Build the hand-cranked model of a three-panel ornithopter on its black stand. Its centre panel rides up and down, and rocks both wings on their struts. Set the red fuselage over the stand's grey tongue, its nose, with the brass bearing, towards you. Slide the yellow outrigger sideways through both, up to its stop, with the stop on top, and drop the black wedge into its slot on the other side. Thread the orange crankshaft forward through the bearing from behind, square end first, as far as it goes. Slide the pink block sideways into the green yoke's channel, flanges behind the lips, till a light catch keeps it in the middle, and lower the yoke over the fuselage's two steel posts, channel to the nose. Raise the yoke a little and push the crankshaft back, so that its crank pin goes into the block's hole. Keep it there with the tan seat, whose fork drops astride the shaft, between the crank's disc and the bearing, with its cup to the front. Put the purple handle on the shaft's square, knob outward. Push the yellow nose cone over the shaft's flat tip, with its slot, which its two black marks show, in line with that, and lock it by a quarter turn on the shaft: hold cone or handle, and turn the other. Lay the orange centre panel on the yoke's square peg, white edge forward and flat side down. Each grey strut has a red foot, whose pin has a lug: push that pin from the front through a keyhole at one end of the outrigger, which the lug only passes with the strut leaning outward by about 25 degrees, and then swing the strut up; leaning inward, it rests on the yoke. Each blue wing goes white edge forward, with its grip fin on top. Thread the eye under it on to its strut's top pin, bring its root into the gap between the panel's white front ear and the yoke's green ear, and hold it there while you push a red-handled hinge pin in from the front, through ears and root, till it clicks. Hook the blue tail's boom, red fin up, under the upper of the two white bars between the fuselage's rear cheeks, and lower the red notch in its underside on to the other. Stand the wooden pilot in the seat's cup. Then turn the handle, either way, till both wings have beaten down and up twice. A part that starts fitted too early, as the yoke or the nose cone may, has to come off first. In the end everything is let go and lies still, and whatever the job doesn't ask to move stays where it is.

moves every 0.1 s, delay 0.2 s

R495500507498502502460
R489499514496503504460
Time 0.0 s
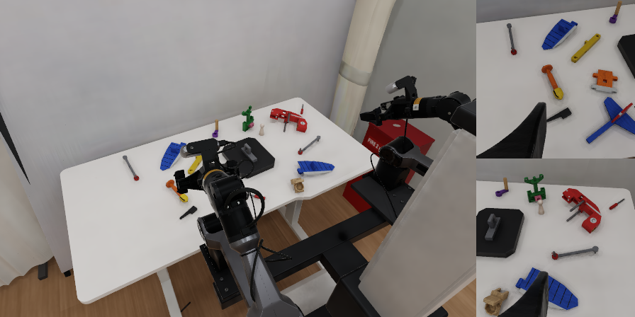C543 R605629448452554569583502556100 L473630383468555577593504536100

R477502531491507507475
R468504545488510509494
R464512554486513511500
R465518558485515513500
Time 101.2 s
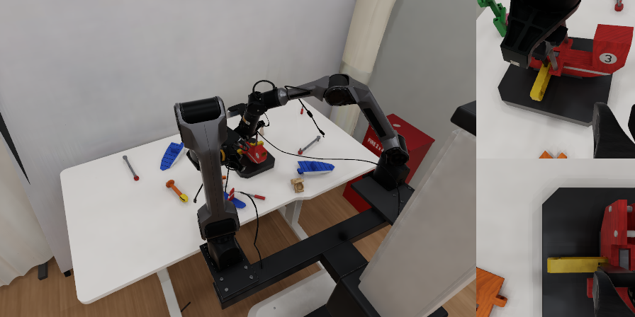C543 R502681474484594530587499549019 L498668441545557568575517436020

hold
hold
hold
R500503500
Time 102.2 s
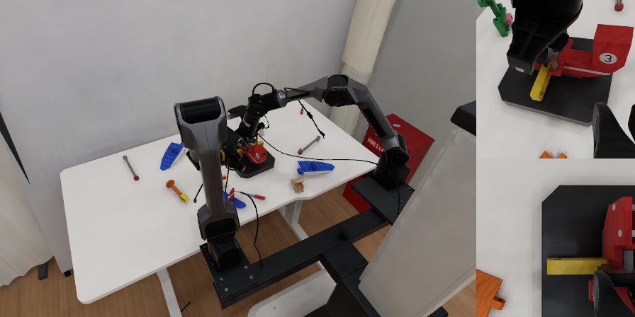C543 R502684474484594530587499549019 L498668441545557568575517436020

hold
hold
hold
hold
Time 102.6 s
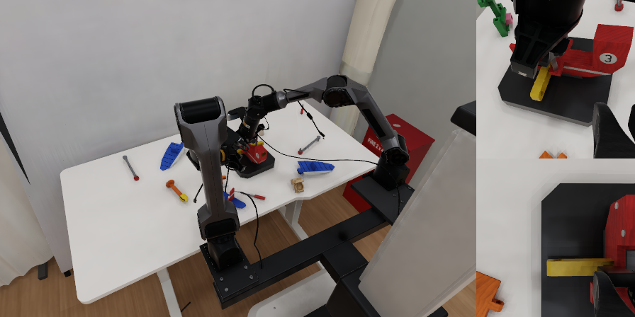C543 R502685474484594530587499549019 L498668441545557568575517436020

R500500500500500500514
R500500500500500500507
hold
hold
hold
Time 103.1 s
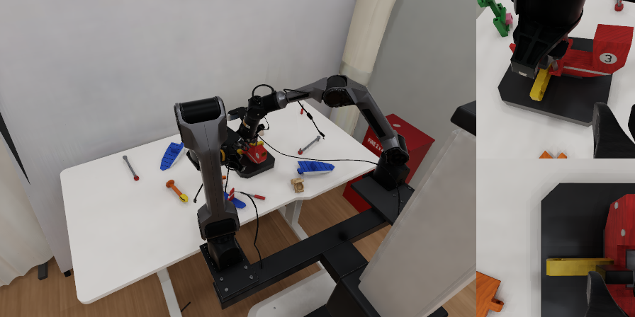C543 R502685474484594529587499549027 L498668441545557568575517436020

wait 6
R500495497 L491501498500499502500
R501490495 L483502497501497505500
R502480493500499501500 L463505493501494510500
R503469492500498502500 L448507488501493515500
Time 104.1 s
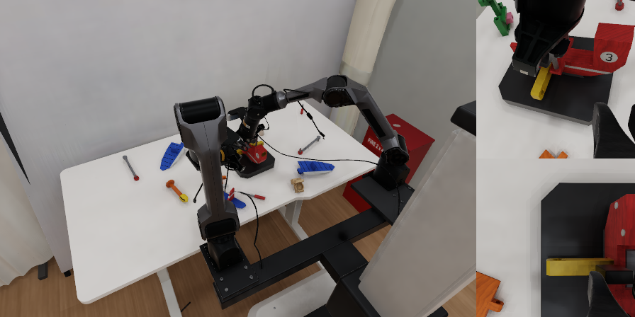C543 R502685474484594529587499549026 L496669441544558569575518437020

R493463498502492507500 L437509487500491519500
R483463504503486510500 L435509489499490522500
R473463514506480515500 L433508497497489525500
R467462521509477518500 L431507505496488526500
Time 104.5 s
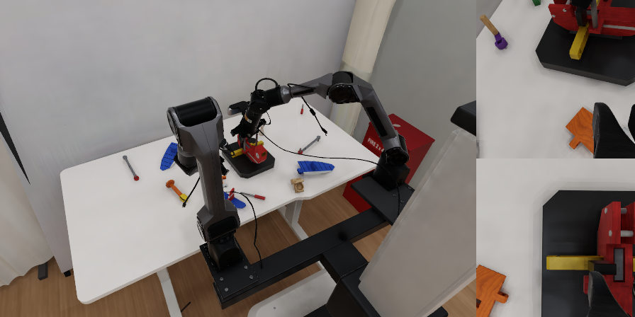C543 R501676474478593530584502554026 L476672438525564572577532445020

R467457528513478520516 L426505508493487526500
R468453530516478521516 L425507506490486525500
R472448532519480520508 L426510497485485523500
R475444533521482520500 L427512489482485521500
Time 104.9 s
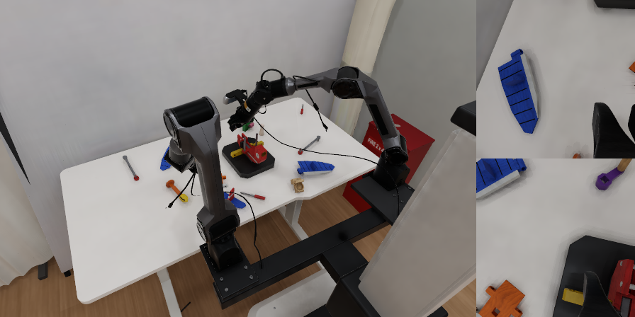C543 R491666483454583532567509574041 L453675441496572569570552451020

R480443530523484518500 L434514481477486516500
R482443526525485518500 L442517475475486514500
R488458515517490512500 L463512481482490509500
R493473506509494508500 L482505488489496502500
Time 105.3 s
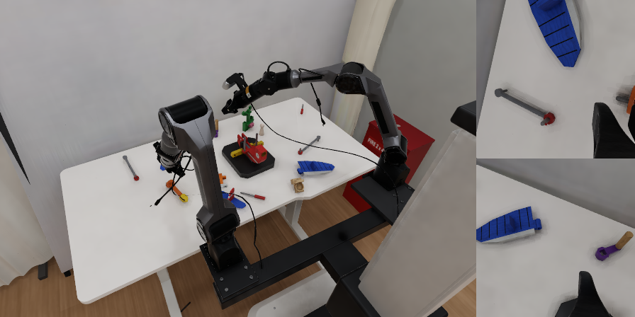C543 R484651494433564538550501586041 L430680437469582549565556448020

R492483489511491506500 L487504488489497499500
R492487487509492505500 L492505489488499496500
R489485479514488506500 L489511482480498493500
R487489464519484506500 L499515482476501486500
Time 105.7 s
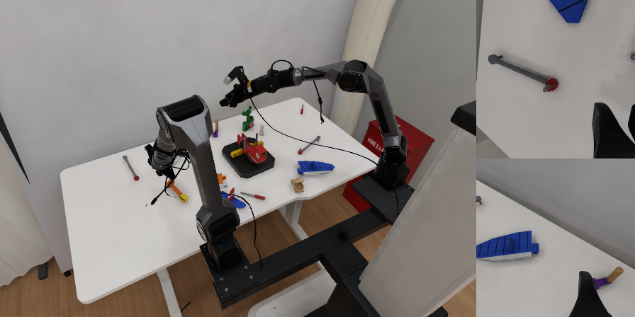C543 R482647495427556539543494590041 L424681434464585537565552445020

R487492449524480507500 L508516484475502481500
R491495444527481506500 L523511502479505479500
R497495445529483506500 L535507518483506479500
R506494453531487506500 L536504524488506483500
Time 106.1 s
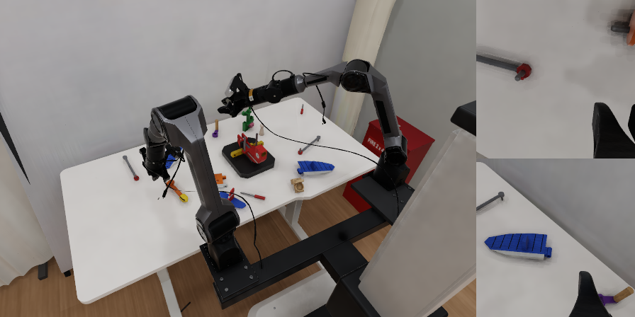C543 R479649481418546533524475594041 L423686429479597513571525434020

R512493458532490506500 L534502523491505488500
R517491466532494504500 L523501512495503493500
R521491471532496503500 L514500504497501496500
R519489481526499503500 L508500500499500497500
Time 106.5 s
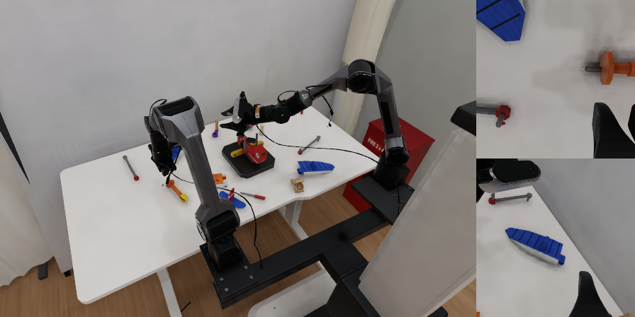C543 R483652466412533533510444583041 L432687437492600504569508428020

R515488488519500503500 L506500500
R508487495511501503500 L506500501
R503487499505501503500 L505500500
R501488500502501503500 L504500500
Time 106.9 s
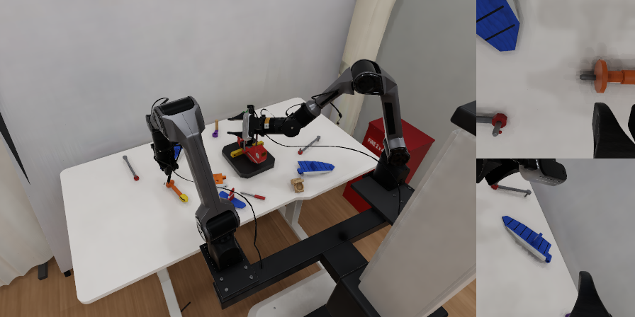C543 R488651460411525537506426567041 L433687437494600504570507428020

R500489500501501503500 L504500501
R500490500501501503500 L503500501
R500490500501501503500
R500492500
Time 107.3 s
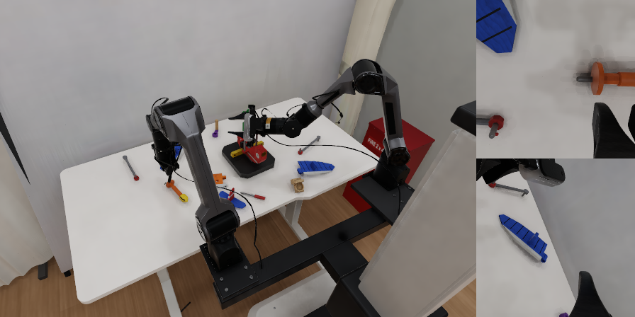C543 R488650460410524537507425566041 L434687437495600503570506429020

R500495499
hold
hold
hold
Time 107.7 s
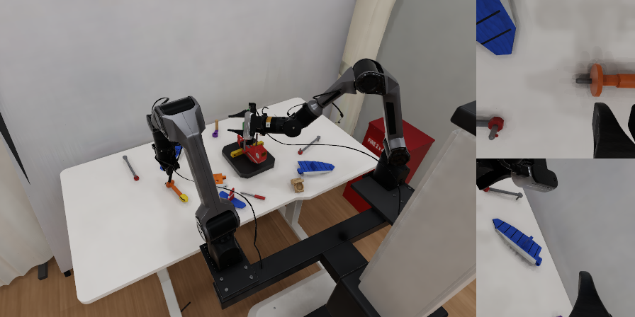C543 R488648460410522538509425565041 L434687437495600503570506428020

hold
L499507500
L498514500
L498524500
L497532501501500499500
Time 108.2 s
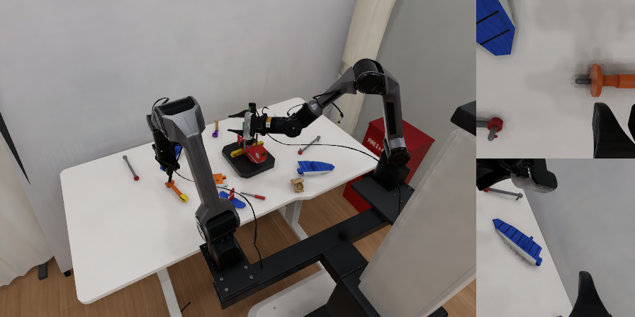C543 R488648460410522538509425565041 L434689437496600502570504428020

L497531501
L497527500
L496518499
L496512498
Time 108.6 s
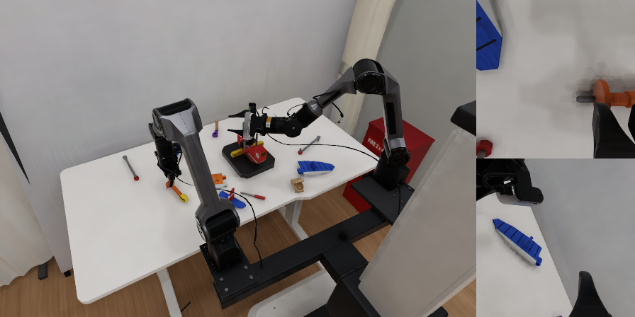C543 R488648460410522538509425565041 L435698438497600502569503428020

L496507498
L496504498
L496503497500499501488
L496502497500499501488
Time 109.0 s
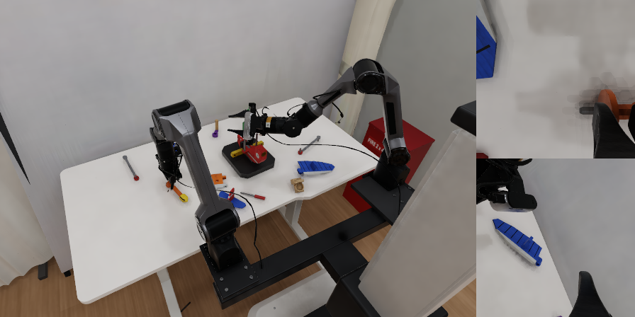C543 R488648460410522538509425565041 L435700438497600502569504427020

L496502497500499501495
L496502497
L497502498
L498502498
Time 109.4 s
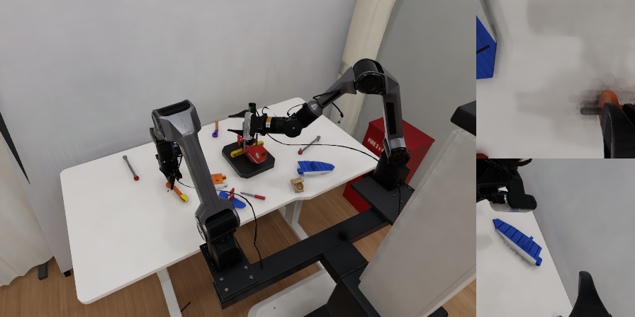C543 R488648460410522538509425565041 L434700438497600503569504428007

L499501498500499500493
L499500499500499500493
hold
hold
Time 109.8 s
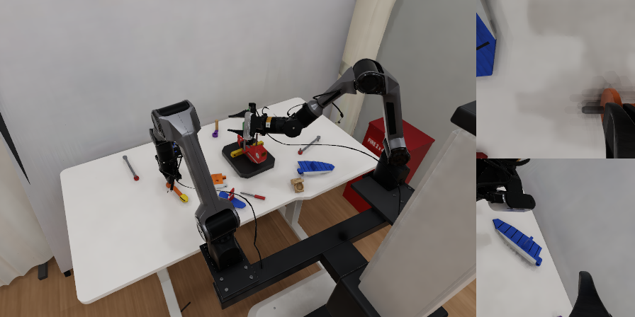C543 R488648460410522538509425565041 L434701437497600503569504428004

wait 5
L500495499
L500490499
L502477501501498499496
L504465504503497498496
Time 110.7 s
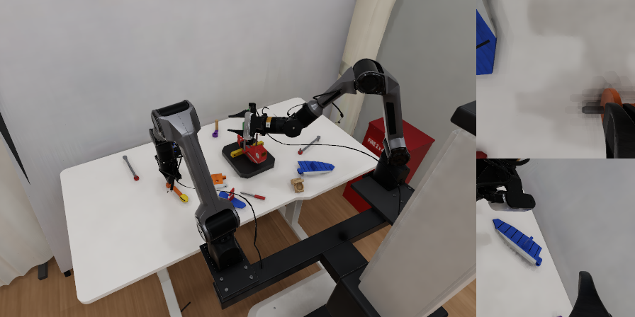C543 R488648460410522538509425565041 L434701437497600503570504428004

L510454511507492493496
L516450519511487488496
L522445528515484484496
L525442532518484482496
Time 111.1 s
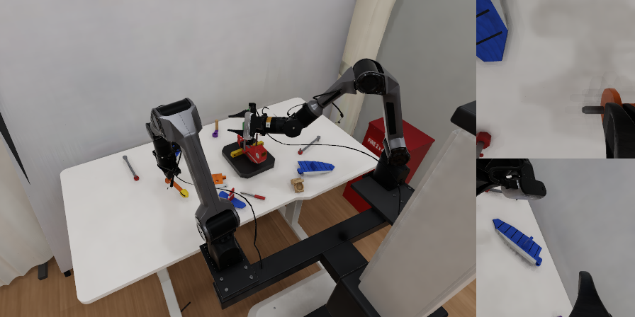C543 R488648460410522538509425565041 L435690439502600507576503435004

L528442537520485481496
L530442542521486480496
L532446548522488479496
L535448553523489479496
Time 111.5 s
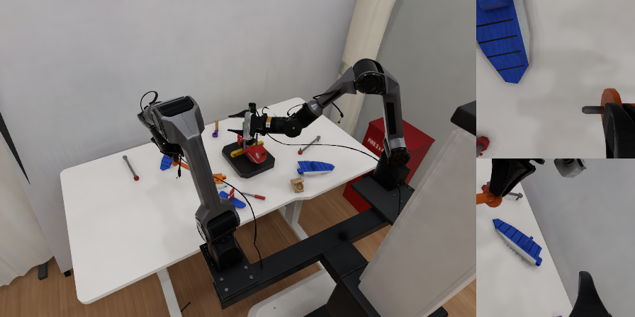C543 R488648460410522538509425565041 L442675449518595527588498452004

L534448553522490479496
L534447552522491480496
L527453542518494484496
L522461532515496488496
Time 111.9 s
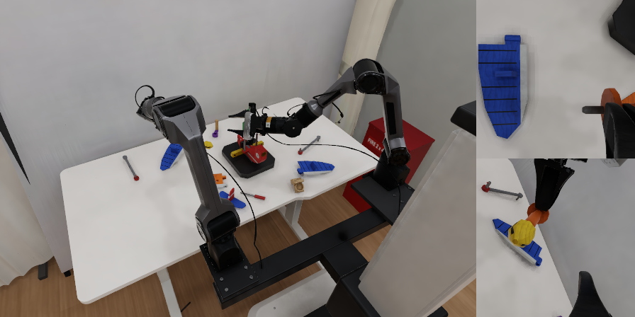C543 R488648460410522538509425565041 L451662464531581550593486465004

L515472520510499494496
L511480512506501497496
L508484508505502500496
L507485507504502500496
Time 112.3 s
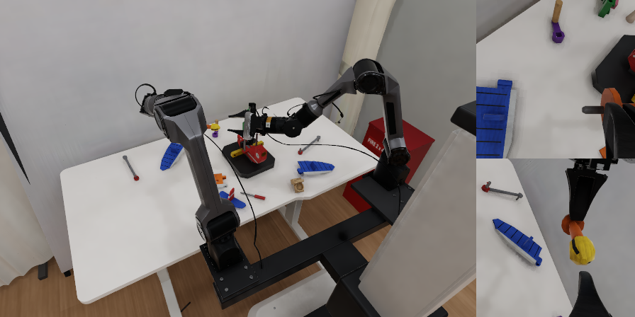C543 R488648460410522538509425565041 L454656471536572559593479469005

L507486507504502500496
L507486507504502500496
L506488505503502500496
L504491503
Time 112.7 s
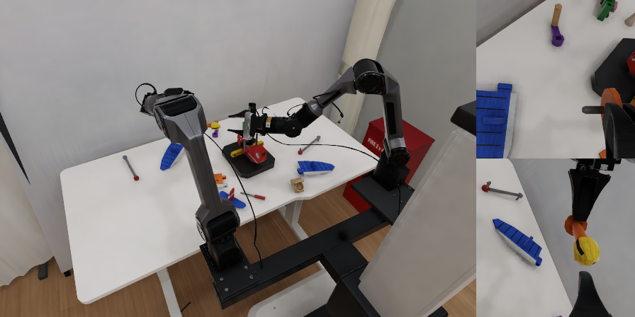C543 R488648460410522538509425565041 L455654472536571560593480468005

L503495501
L502498500
hold
hold
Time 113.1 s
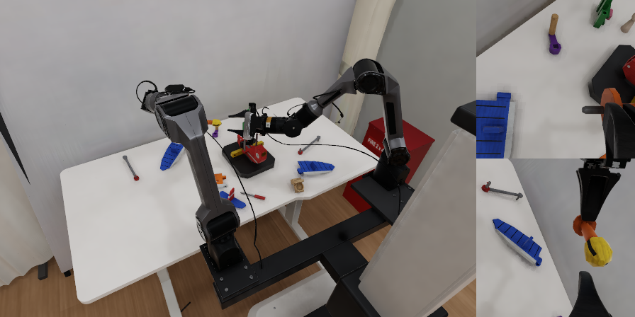C543 R488648460410522538509425565041 L456652473537570561592480467005

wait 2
R494502504
R487503507502499501500
R476505512503498502500
R467508513505496503500
R469507514503497502500
R473506512
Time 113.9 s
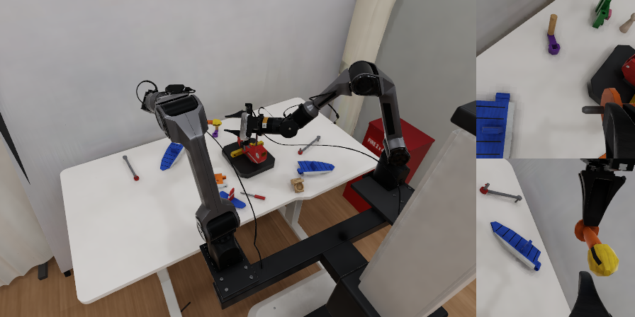C543 R482650462409520537509423563041 L456652473537570561592480467005

R481504508
R487504506
R493505504
R496504504
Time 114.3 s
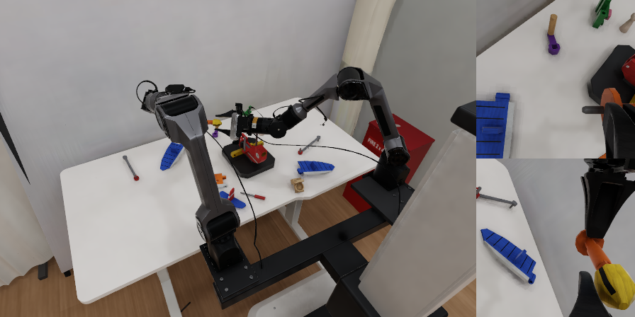C543 R475650464408517536510422562041 L456652473537570561592480467005

R497504503
R498504503
R498504503500500499474
R498503503500500499474
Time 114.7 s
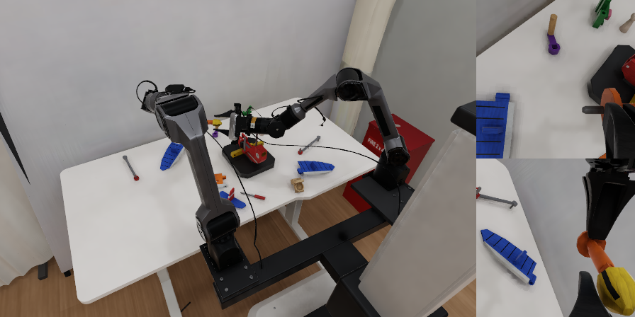C543 R475651465408517536510422562041 L456652473537570561592480467005

R498503502500500500487
R499503502500500500490
R499502501500500500490
R500502501500500500491
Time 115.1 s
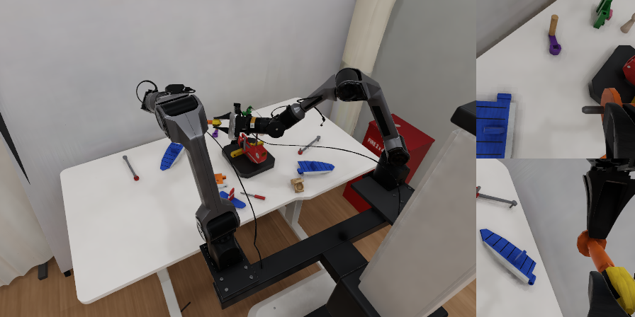C543 R474651465408517536509422562026 L455652473536570561592481467004

hold
hold
hold
hold
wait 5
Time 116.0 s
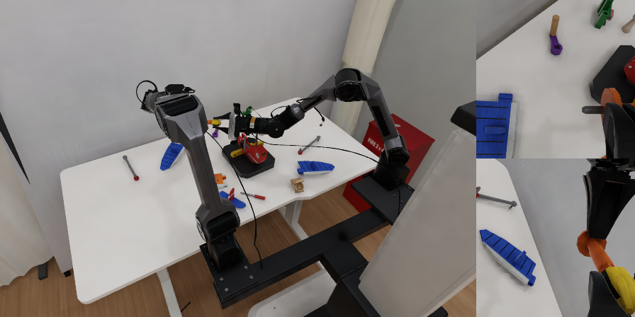C543 R474651465408517535509422562026 L455652473536570561592481467004

R500501499494501501490
R500501499488502504490
R500501499482503506490
R500500499478503507490
R500501500474504509490
R501501502472505510490
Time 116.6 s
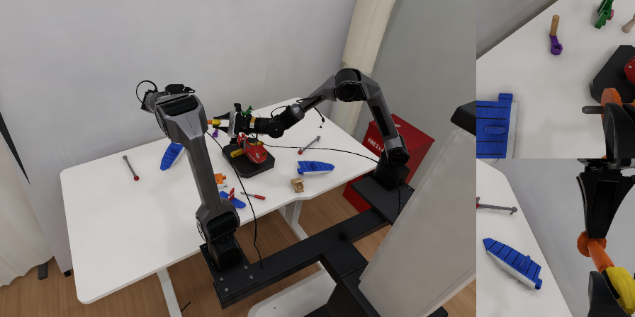C543 R474651465408517535516433573026 L455652473536570561592481467004

R501500502470505511490
R501500502468505511490
R501500502467505512490
R501500501467505512490
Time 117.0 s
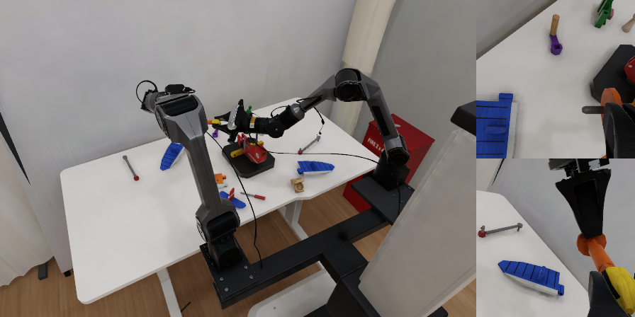C543 R474651466408518535528467590026 L455652473536570561592481467004

R501500502467506512490
R501500502467506512490
R501500502468505511490
R501501502469505511490
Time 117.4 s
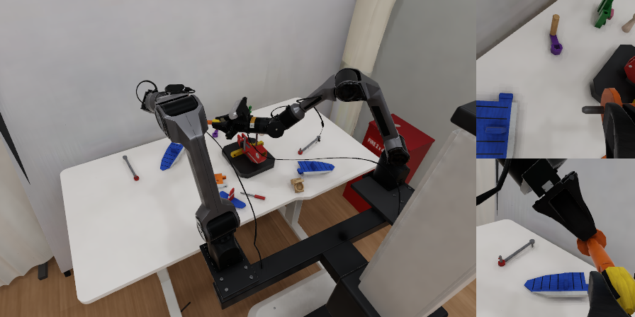C543 R474651466408518535535500594026 L455652473536570561592481467004

R501501502472505510490
R501501502474505509490
R501500502477504508490
R501500502480504507490
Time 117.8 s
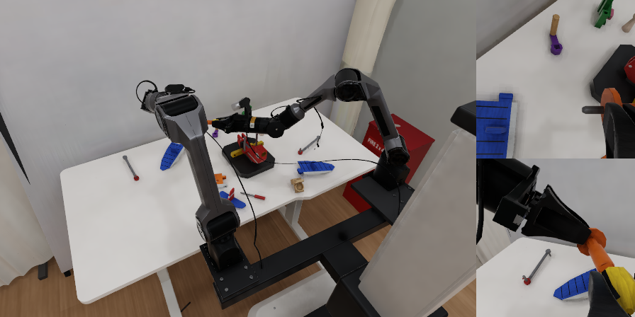C543 R475651466408519534539535585026 L455652473536570561592481467004

R501500501487503504490
R500500501494501502490
hold
hold
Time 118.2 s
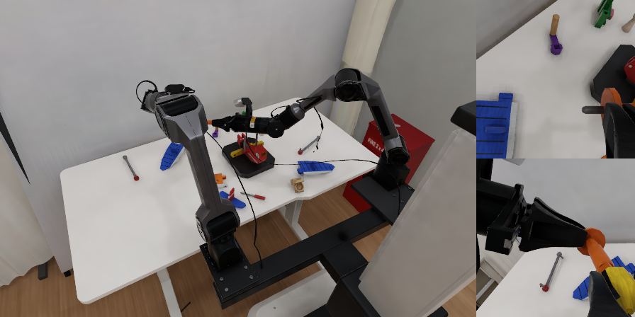C543 R475651466408519534539551577026 L455652473536570561592481467004

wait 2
R501500500
R502500498
R504499497
R505499497
R507499496
R508499496
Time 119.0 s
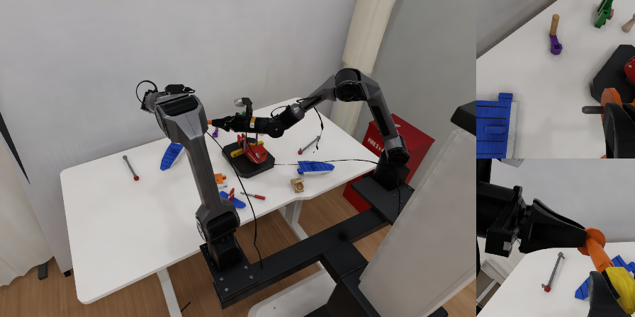C543 R475651466408519534539552576026 L455652473537570561592481467004

R508499496
R508499496 L497500501
R509499496 L495500501
R509499495 L494500501
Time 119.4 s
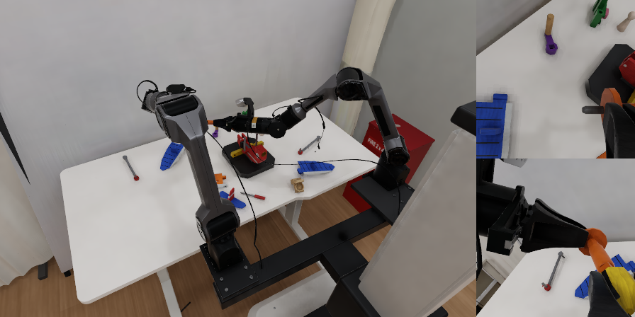C543 R476651465408518534539552576026 L457652472538570560592480465004

R507500496 L493500501501498502496
R506500496 L492501501501498502496
R505500496 L491500501501498502496
R505500497 L491500502501498502496
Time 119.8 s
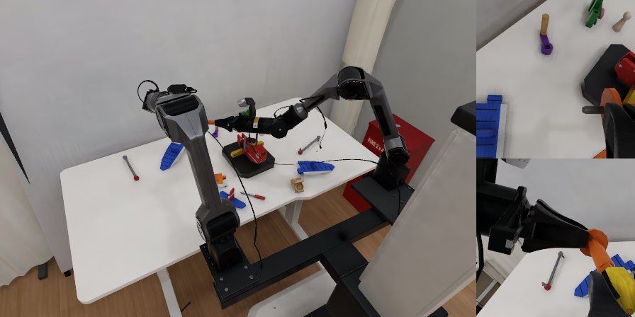C543 R477651465408518534539552576026 L458652472540570559591478465004

R504500497 L493500502501498502496
R504500497 L493500502501498502496
R504500497 L494500501
R503500497 L493500501
R501500498 L492499501
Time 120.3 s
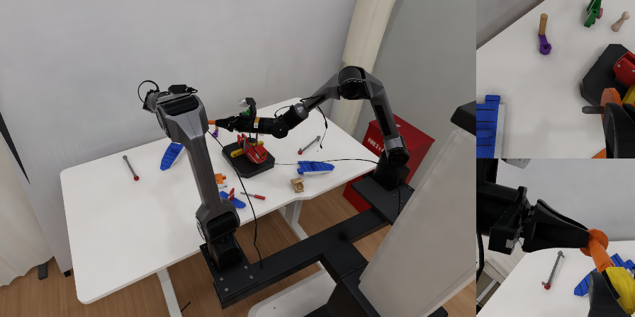C543 R478651465408519534539552576026 L459652472540570559591478464004

L492499501501498502496
L492499501501498502496
L492499501501498502496
L492499501
